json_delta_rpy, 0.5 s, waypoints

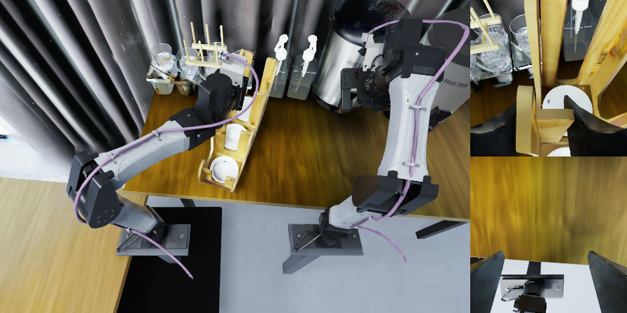R 274 -321 311, 50 -2 -87, 0 -100 2, 87. L 367 14 297, 94 -30 -17, -32 -94 -10, 37. Camera -198 7 861, 50 1 -86, 0 -100 -1

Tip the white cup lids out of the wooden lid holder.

{"right": {"position": {"x": 0.1, "y": 0.0, "z": 0.1}}, "left": {"position": {"x": -5.1, "y": 23.6, "z": 35.1}, "rotation": {"roll": -5.1, "pitch": -4.2, "yaw": 9.2}, "grip": 0.00}}
